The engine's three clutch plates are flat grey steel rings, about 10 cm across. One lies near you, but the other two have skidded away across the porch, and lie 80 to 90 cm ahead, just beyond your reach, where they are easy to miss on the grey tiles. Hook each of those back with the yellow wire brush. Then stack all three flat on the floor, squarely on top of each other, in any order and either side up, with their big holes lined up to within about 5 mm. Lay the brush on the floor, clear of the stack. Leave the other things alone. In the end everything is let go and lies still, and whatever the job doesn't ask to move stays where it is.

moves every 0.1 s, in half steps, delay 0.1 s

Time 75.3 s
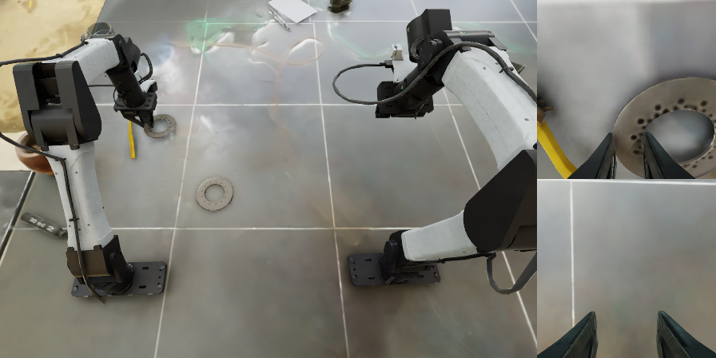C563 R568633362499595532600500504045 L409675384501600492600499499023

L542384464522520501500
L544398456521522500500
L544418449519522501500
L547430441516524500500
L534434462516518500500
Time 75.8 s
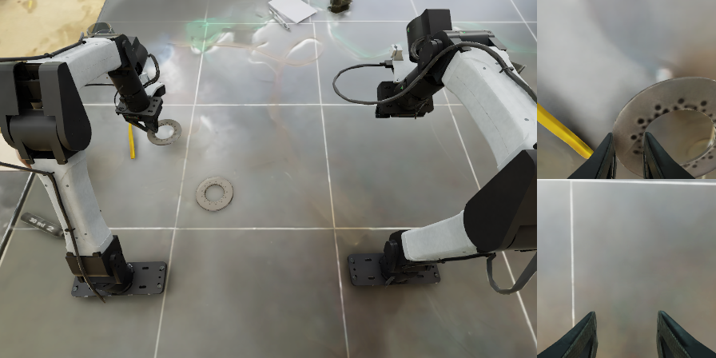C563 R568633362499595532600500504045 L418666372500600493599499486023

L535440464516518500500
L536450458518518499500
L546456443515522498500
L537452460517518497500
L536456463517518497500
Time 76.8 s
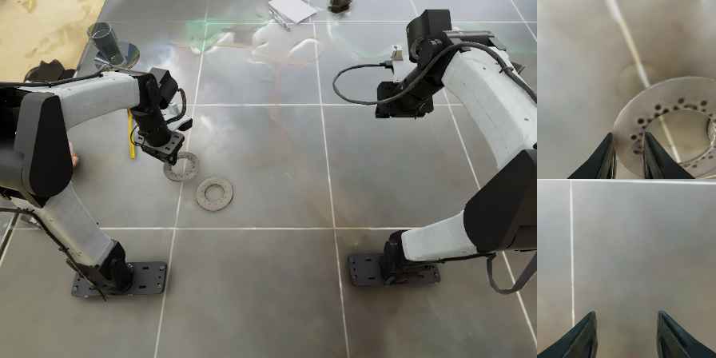C563 R568633362499595532600500504045 L435667348498600493592499462023

L545472446514518496500
L538470462516514495500
L531470470516510495500
L528470477515506494500
L528470477513506495500
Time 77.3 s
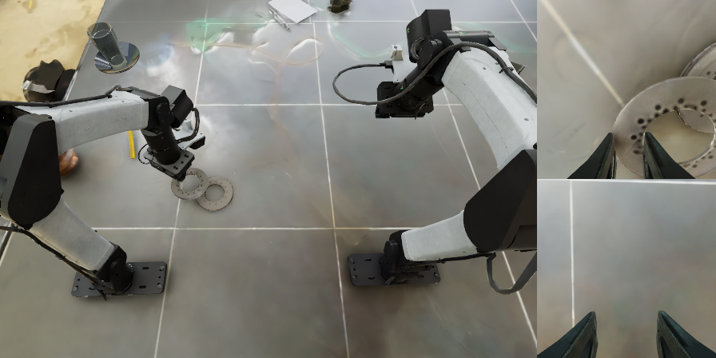C563 R568633362499595532600500504045 L442668337498600494587499450023

L525470483515504494500
L522470490515504494500
L517470493515502494500
L516470495513502495500
L517470497512502493500
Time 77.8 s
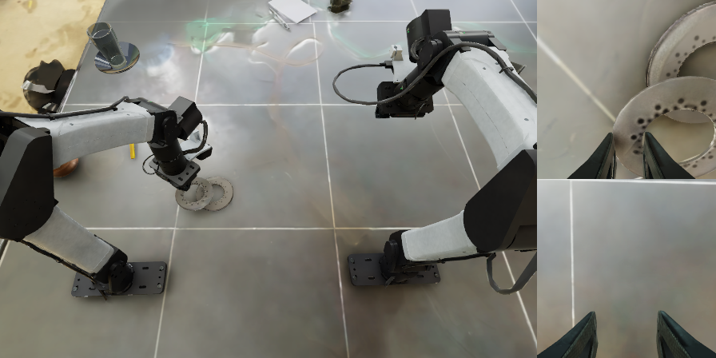C563 R568633362499595532600500504045 L445669331497600494584499445023

L517470497514502492500
L515470498514500492500
L514468501514500492500
L511468507514498492500
L509468508512498493500
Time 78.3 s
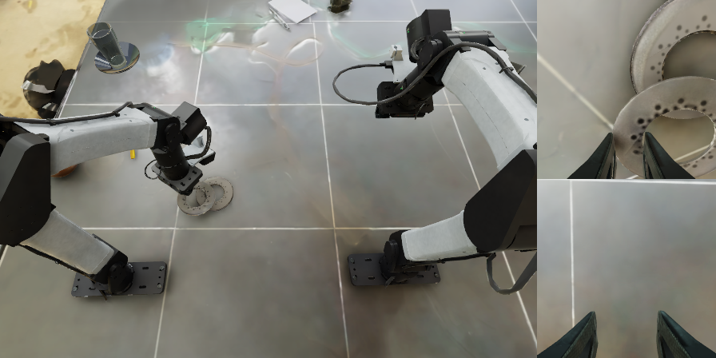C563 R568633362499595532600500504045 L447669329497600495582499443023

L508468509512498493500
L509468511512498493500
L509468511512498493500
L508472509510498494500
L506480506507498496500
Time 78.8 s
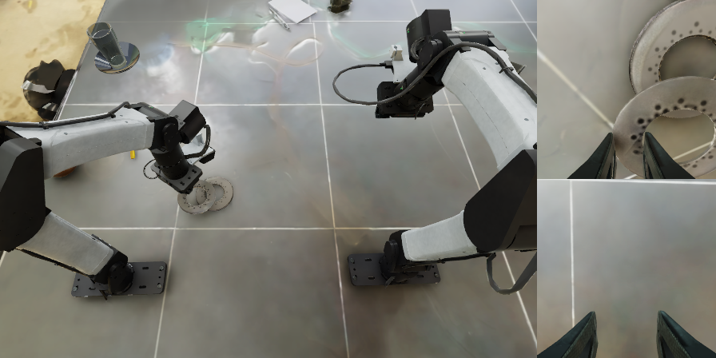C563 R568633362499595532600500504045 L447667329499600498583500444023

L505488504
L502494503
L502494503
L503494505
L503496505
L503496505
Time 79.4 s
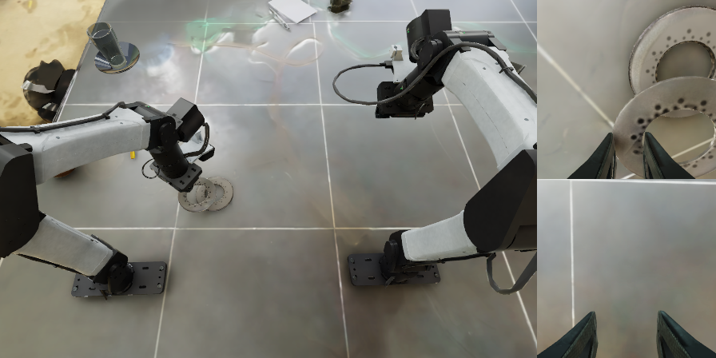C563 R568633362499595532600500504045 L448666330500600500583500445023

hold
hold
hold
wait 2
L514514508
L528524516
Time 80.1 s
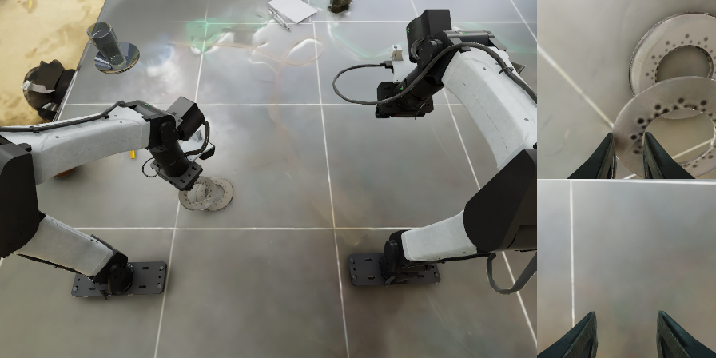C563 R568633362499595532600500504045 L448665331500600501583500444023

L530530515
L525536516
L520536511
L519534512
L517530509
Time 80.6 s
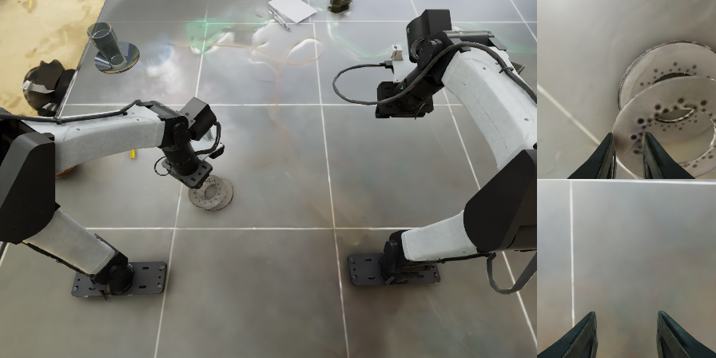C563 R568633362499595532600500504045 L454669334501600501583500444023

L510526506
L507526505
L505530504
L505532504
L504534500
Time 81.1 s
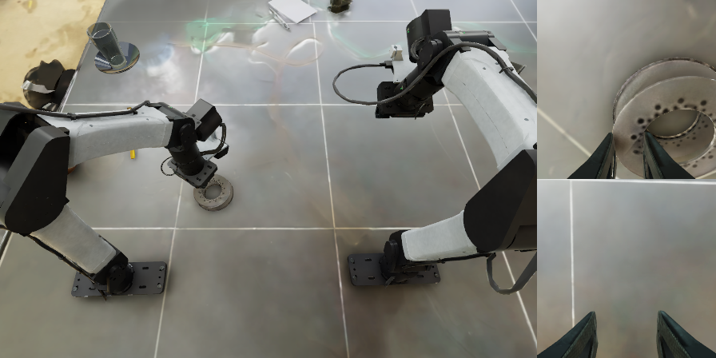C563 R568633362499595532600500504045 L456671335501600502583500444023

L501530497
L500524496
L497522495
L497522495
L497522495
L497522495
